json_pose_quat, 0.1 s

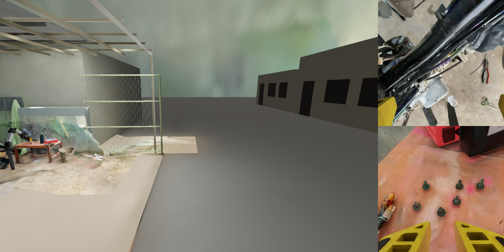R 226 -740 66, -51 -68 -53, -78 62 -4, 21. L 273 359 305, 43 0 -90, 3 -100 1, 94. Camera -4521 732 1173, 48 -85 -22, -87 -49 0
{"right": {"position": [0.226, -0.740, 0.066], "rotation": [0.431, 0.373, -0.790, 0.227], "gripper": 0.021}, "left": {"position": [0.273, 0.359, 0.305], "rotation": [0.001, 0.975, 0.016, 0.222], "gripper": 0.094}}

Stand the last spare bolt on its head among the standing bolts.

{"right": {"position": [0.232, -0.734, 0.068], "rotation": [0.405, 0.371, -0.805, 0.224], "gripper": 0.022}, "left": {"position": [0.273, 0.359, 0.306], "rotation": [0.001, 0.975, 0.015, 0.222]}}
